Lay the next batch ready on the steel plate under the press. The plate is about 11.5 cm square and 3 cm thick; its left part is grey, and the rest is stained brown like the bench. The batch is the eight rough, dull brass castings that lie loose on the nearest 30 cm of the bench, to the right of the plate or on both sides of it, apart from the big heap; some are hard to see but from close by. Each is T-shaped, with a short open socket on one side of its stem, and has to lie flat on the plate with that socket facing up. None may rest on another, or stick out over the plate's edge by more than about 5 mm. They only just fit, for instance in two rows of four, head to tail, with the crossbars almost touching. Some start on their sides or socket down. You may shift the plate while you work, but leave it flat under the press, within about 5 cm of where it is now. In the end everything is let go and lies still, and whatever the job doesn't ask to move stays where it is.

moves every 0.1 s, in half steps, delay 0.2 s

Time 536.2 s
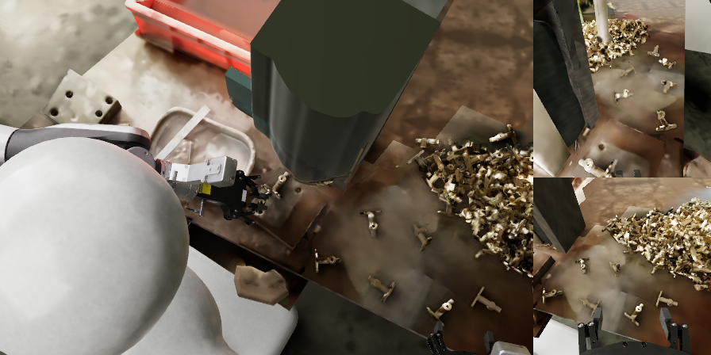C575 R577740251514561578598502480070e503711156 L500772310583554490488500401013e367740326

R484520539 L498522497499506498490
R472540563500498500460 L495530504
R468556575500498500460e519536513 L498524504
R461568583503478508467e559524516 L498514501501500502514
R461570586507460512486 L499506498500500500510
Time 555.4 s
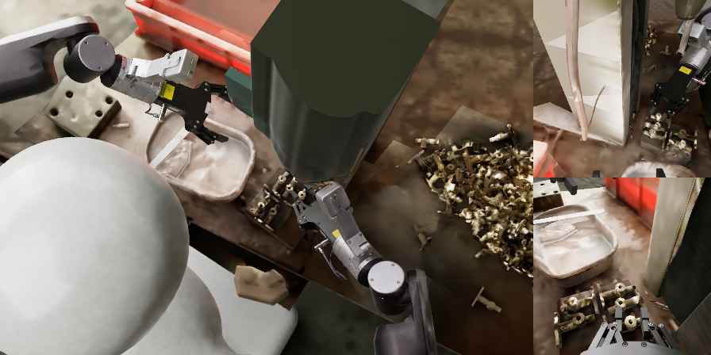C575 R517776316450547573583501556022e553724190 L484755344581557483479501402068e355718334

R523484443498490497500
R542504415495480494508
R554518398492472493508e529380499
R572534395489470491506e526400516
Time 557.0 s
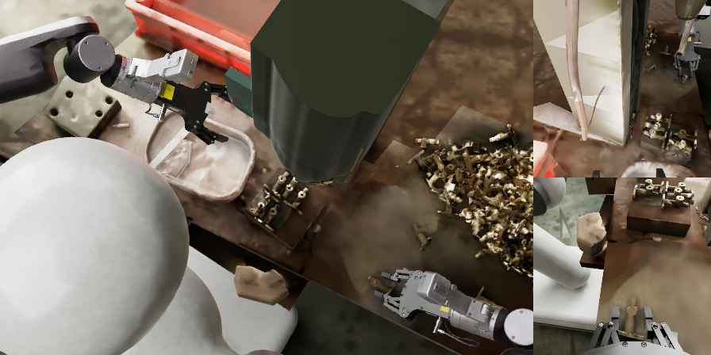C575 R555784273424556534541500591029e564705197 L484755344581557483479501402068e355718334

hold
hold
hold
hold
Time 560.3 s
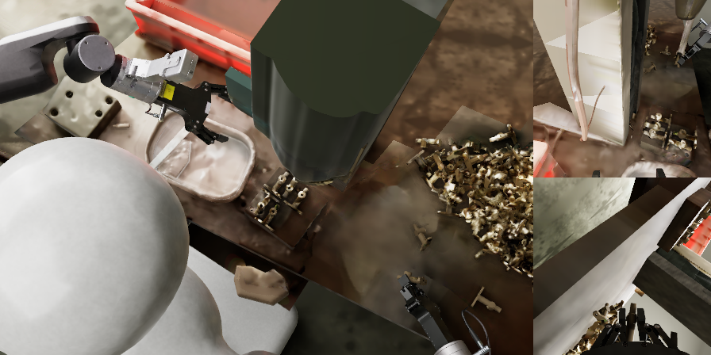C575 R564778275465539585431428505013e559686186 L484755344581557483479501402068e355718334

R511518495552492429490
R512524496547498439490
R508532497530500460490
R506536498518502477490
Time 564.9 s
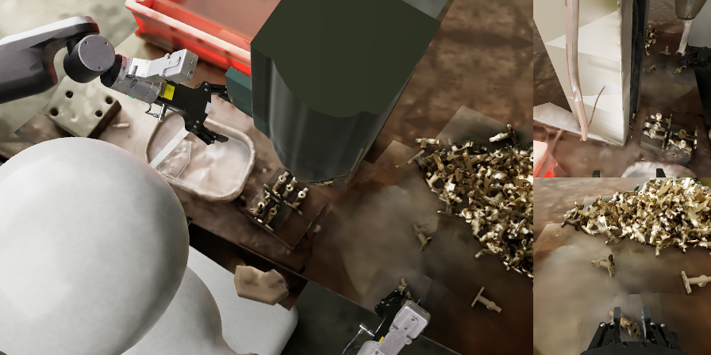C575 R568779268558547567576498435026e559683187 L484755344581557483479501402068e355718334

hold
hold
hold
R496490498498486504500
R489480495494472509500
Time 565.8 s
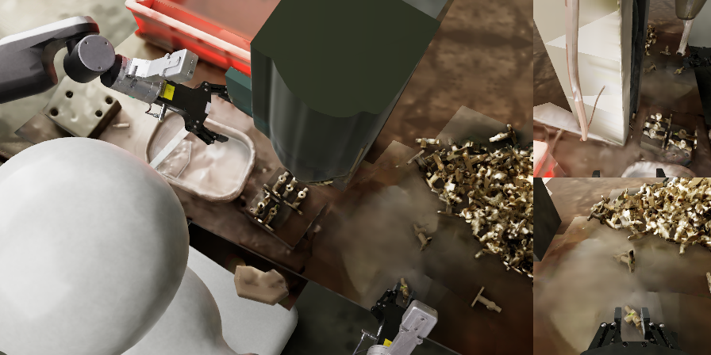C575 R564777269528555579593505464020e556671188 L484755344581557483479501402068e355718334

R504496505480452460500
R506502505481474447500e501486514
R493508510486486461500
R493518508487494475500
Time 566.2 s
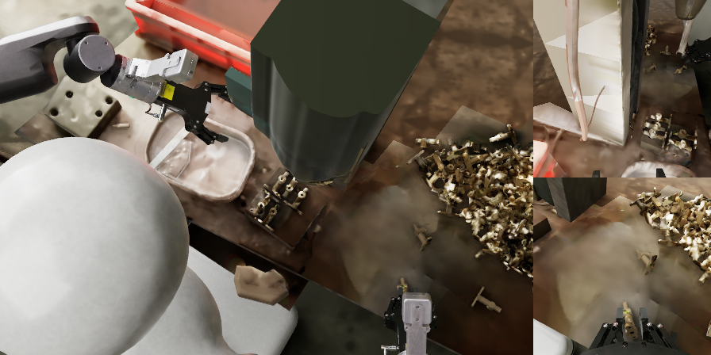C575 R565776269515560578598479498019e554663189 L484755344581557483479501402068e355718334

R493510508495498489500
R494500505
hold
hold
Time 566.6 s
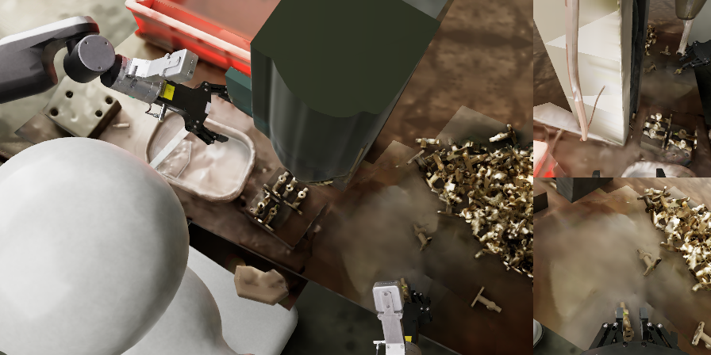C575 R565778271522563575593463504019e555664190 L484755344581557483479501402068e355718334

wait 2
R502500493509504526505
R507500485518508551505
R520512480514510547500
R515520487511508539500
R519514496508504521500
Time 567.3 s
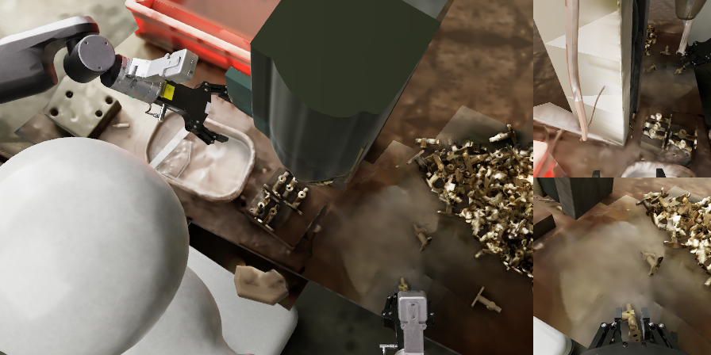C575 R565779269508559580600490497023e555665190 L484755344581557483479501402068e355718334

R533504501
R535500507
R537500510
R533506511
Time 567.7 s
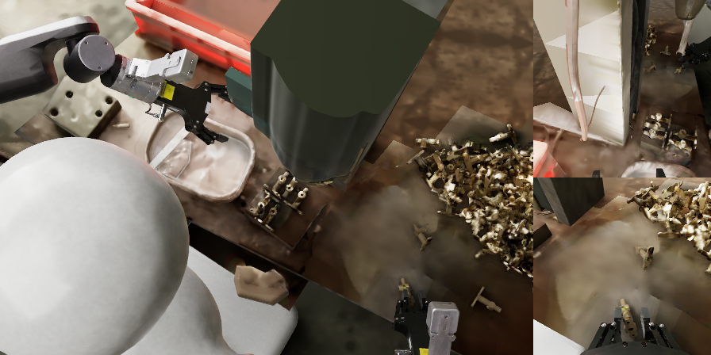C575 R570780269503557582600500496023e557669190 L484755344581557483479501402068e355718334

R530508510
R509488506502516499500
R491468501503530498500
R465476496510552497500
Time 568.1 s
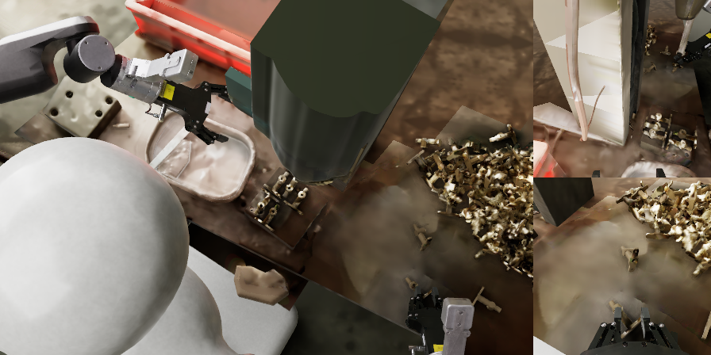C575 R575781270506557582600500493023e557671189 L484755344581557483479501402068e355718334

R456492495515570497500
R447512499516558501500
R458524503514542502500
R474520504508520504500
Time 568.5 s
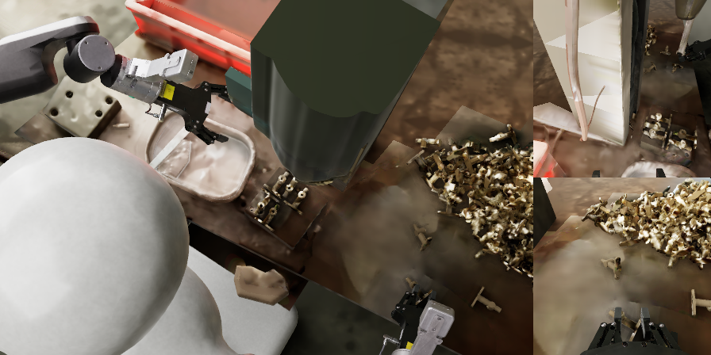C575 R572777269540550577590496456023e557671189 L484755344581557483479501402068e355718334

R488510504
hold
hold
hold
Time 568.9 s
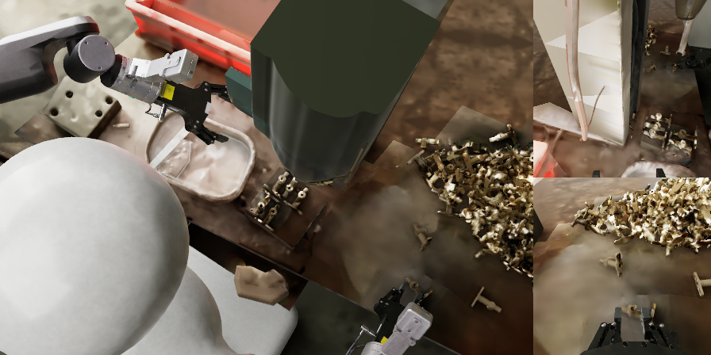C575 R567780270549547573583500444023e560682188 L484755344581557483479501402068e355718334

hold
R511514509500496500500
R524526519498492501500
R523520521
R513510518
R505508514
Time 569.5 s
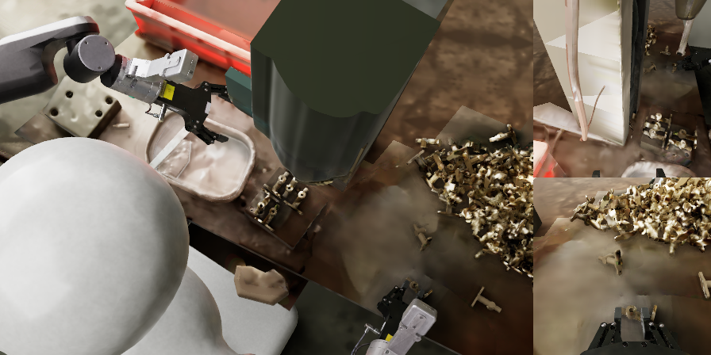C575 R570784271547548574585500447023e560684188 L484755344581557483479501402068e355718334

R507508512
R506504508502500499482
R504500505502500499483
R500498503500500500490
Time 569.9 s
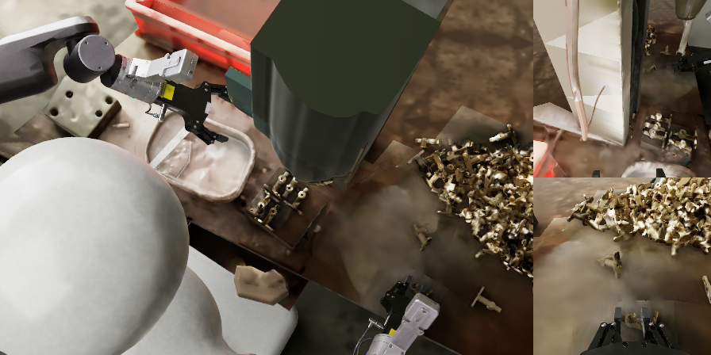C575 R571786274547548575585500447020e560687188 L484755344581557483479501402068e355718334

R501500502500500500494
R501500502500500500494
R501498502500500500494
R501490502
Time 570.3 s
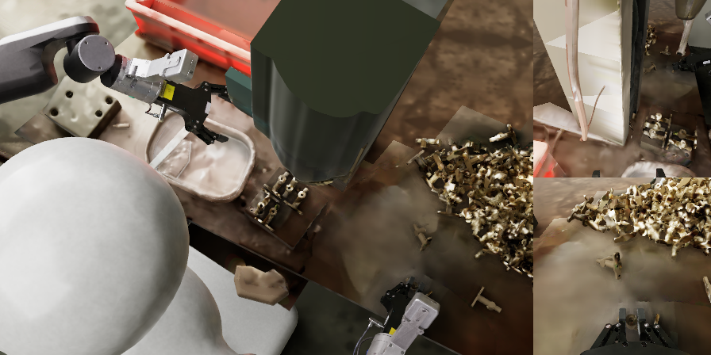C575 R571786274547547575585500447013e560687188 L484755344581557483479501402068e355718334

R500482500
R477470512495482504490
R457466522490464507490
R433462534486438505490
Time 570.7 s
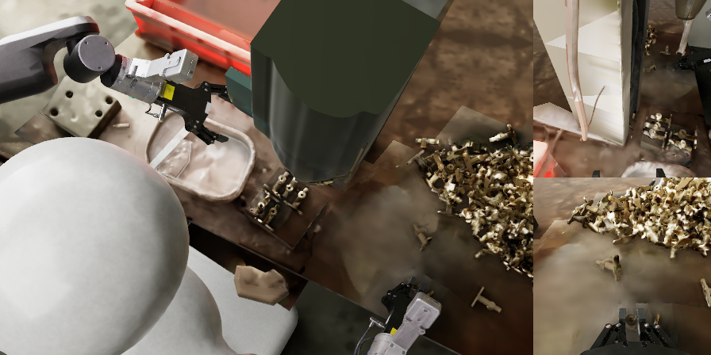C575 R569783275542550576588501452013e559682188 L484755344581557483479501402068e355718334

R412462542484418505490
R403462546488416497490
R399462552494416492490e501484512
R390468556500418493490e514518512
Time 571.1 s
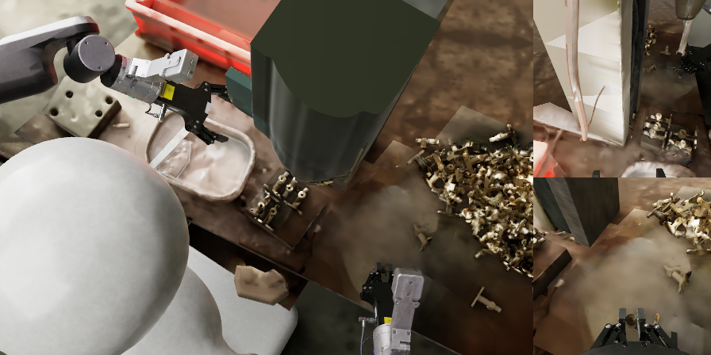C575 R552777282501559581600502497013e557672188 L484755344581557483479501402068e355718334

R387474553503420490490
R383478553507414500490
R385478557509408509490
R411482558512422516490
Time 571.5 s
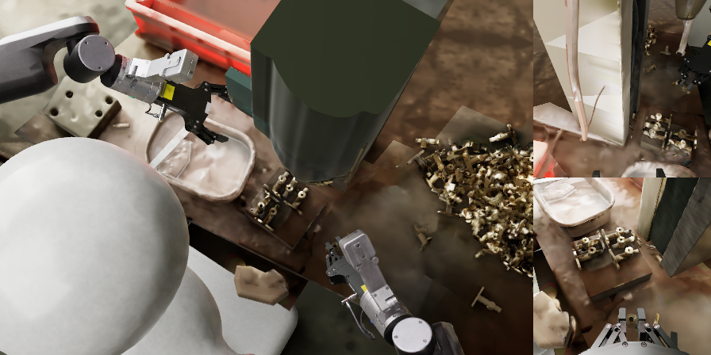C575 R528772291456561566582498557013e559680190 L484755344581557483479501402068e355718334

R423482557515430524490
R444492549513452521490
R460502540508470514490
R480504517502486506490
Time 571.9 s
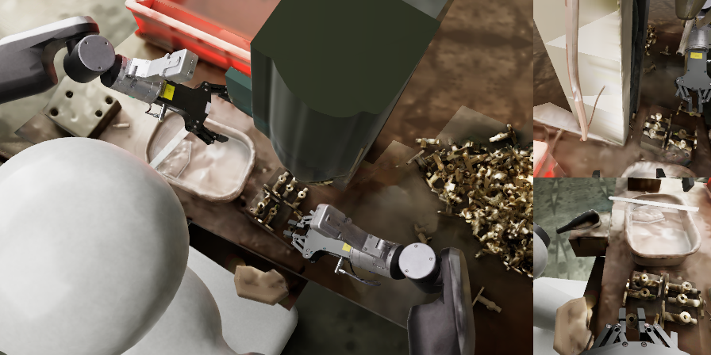C575 R510771298421552532538501592013e561718198 L484755344581557483479501402068e355718334

R494500509
hold
hold
hold
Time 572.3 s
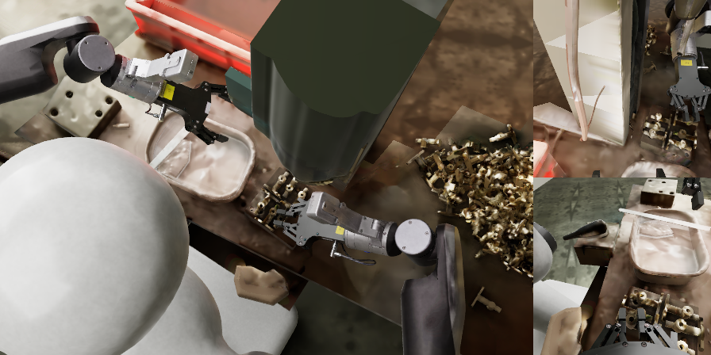C575 R506771302416547526529500596013e559727207 L484755344581557483479501402068e355718334

hold
R502514499
R504528499501498502490
R502530499
R499524498e506492505
R499514498500500500514e511484505
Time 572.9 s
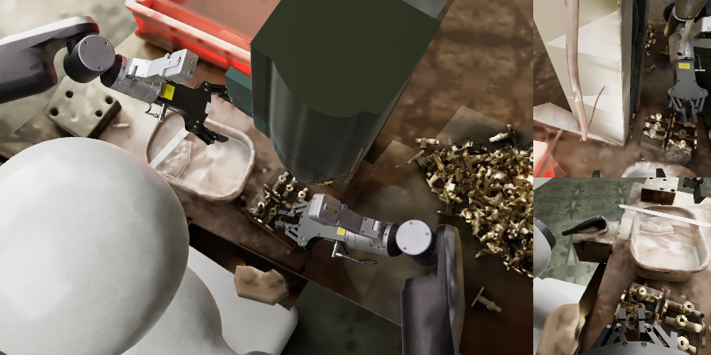C575 R507775302415547525528500596013e559728207 L484755344581557483479501402068e355718334

R504506499500500497509
R507486500500500500506
R510474497
R532462489509500491500e517454483
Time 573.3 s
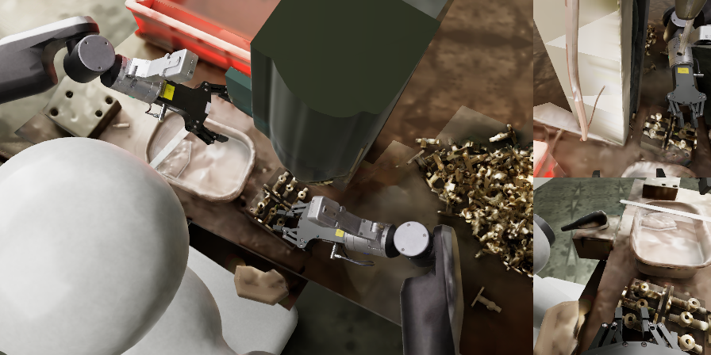C575 R507776301415546525528500596022e561725207 L484755344581557483479501402068e355718334

R551456482515498484500e519436469
R590468464530494466540
R613478455543490451540
R626492445541490438529
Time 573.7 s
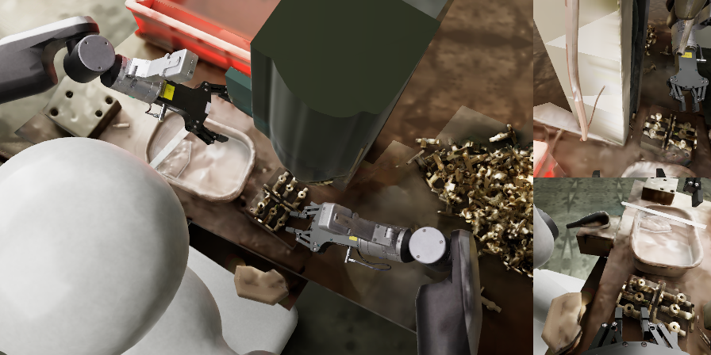C575 R517768298420553529524483596034e562714201 L484755344581557483479501402068e355718334

R625500441538490433510
R624506439534486428500
R623512437528486423500
R619514435521484420500
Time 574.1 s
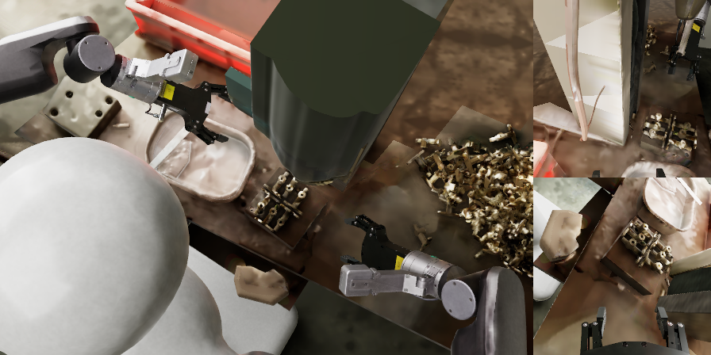C575 R541767290445571543503450587062e561693190 L484755344581557483479501402068e355718334

R617514437517482421500e454394481
R617516444512480422500e462424488
R614524439502478422500
R611524446498478427500
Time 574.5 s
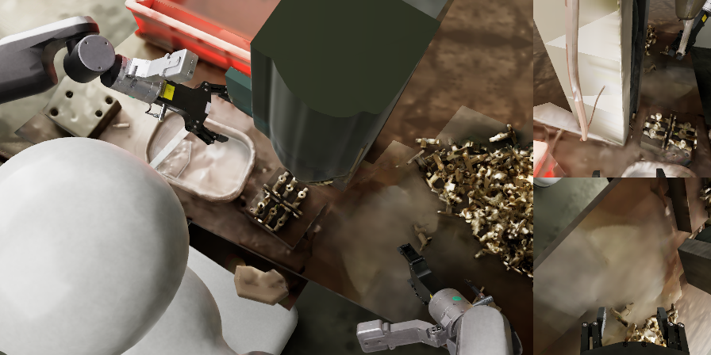C575 R571771277492585552453450573062e553669184 L484755344581557483479501402068e355718334

R610528447494476430500
R599536452490478443500
R587542456487482452500
R562544472490488470500
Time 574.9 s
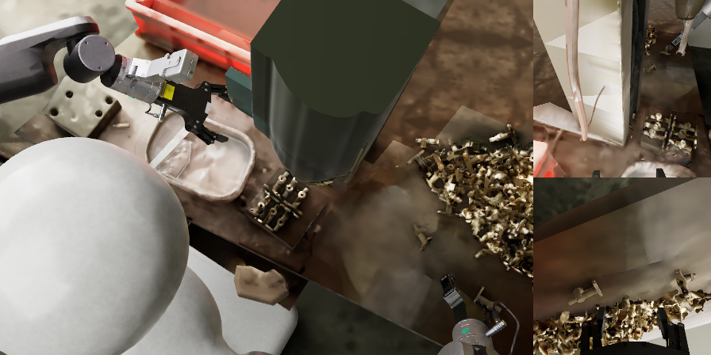C575 R595776267527581552423486563062e551665184 L484755344581557483479501402068e355718334

R535544484495494489500
R517526493
R502510496
hold
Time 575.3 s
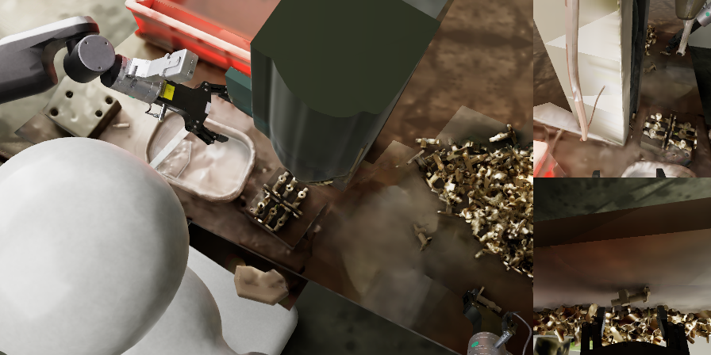C575 R604783263536578550419500558062e554670185 L484755344581557483479501402068e355718334

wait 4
R505512506
R509524516
R506524515
R503516510
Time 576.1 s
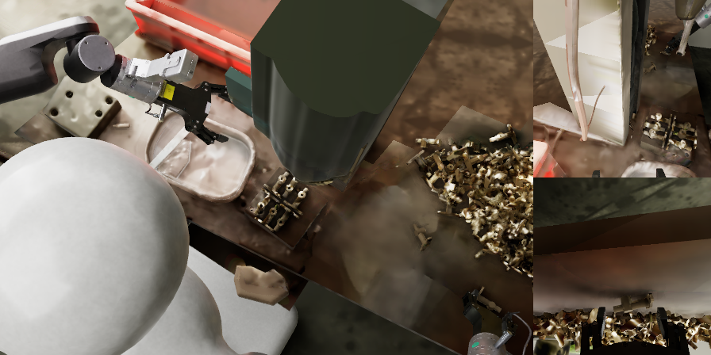C575 R605786264536579550419500558062e556672186 L484755344581557483479501402068e355718334

R504506505500500500473
R502502503500500500473
R501500502500500500483
R500500503500500500488
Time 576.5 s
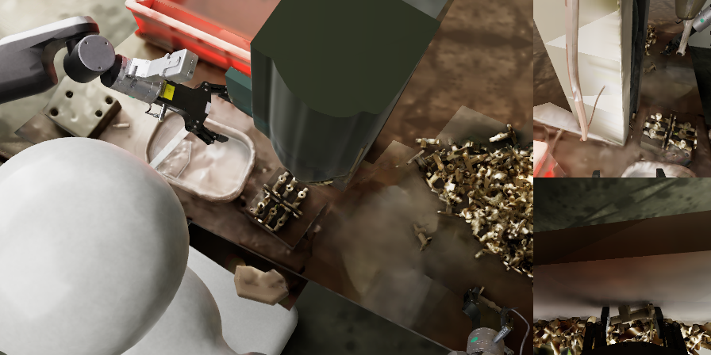C575 R605788265536579550419500558051e557675186 L484755344581557483479501402068e355718334

R500500503500500500488
R500500503500500500488
R500490500
R500482500
R491470504514500512490
R480462510526500526490
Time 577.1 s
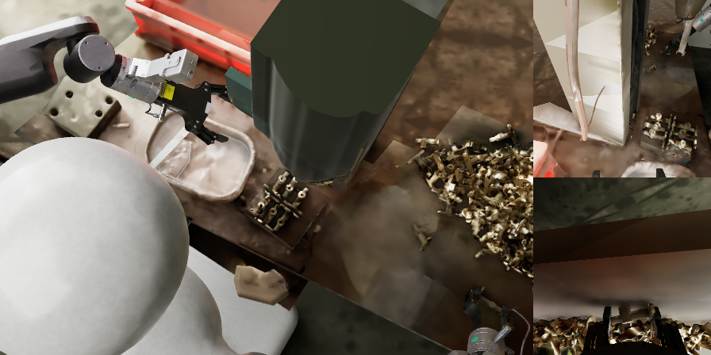C575 R605787265536579550419500558049e556674186 L484755344581557483479501402068e355718334

R478468501539506546490
R471474504547510565490
R468482501539514573490
R460486507532516581490
